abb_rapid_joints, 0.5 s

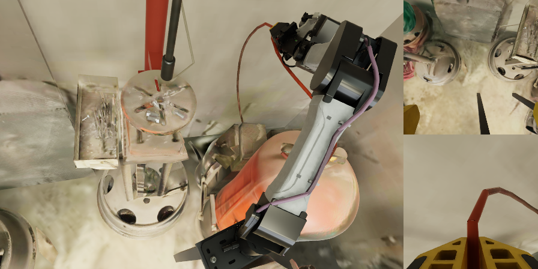R joints -47 144 96 20 -39 34, 500 -610 45, 93 -7 -37, -34 -58 -74, 9. L joints 13 78 99 -83 5 10, 280 278 316, 47 2 -88, 2 -100 -1, 94. Camera 48 -12 567, 33 -36 -87, -42 -88 21
T_ROB_R: MoveAbsJ [-47.0,143.9,95.7,19.8,-39.0,34.4], vmax, fine, tool0;
T_ROB_R: g_MoveTo 8.6;
T_ROB_L: MoveAbsJ [12.7,78.3,98.6,-83.0,5.2,10.5], vmax, fine, tool0;
T_ROB_L: g_MoveTo 94.4;

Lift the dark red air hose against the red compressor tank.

T_ROB_R: MoveAbsJ [-45.2,141.8,94.5,24.9,-35.8,33.4], vmax, fine, tool0;
T_ROB_R: g_MoveTo 0.0;
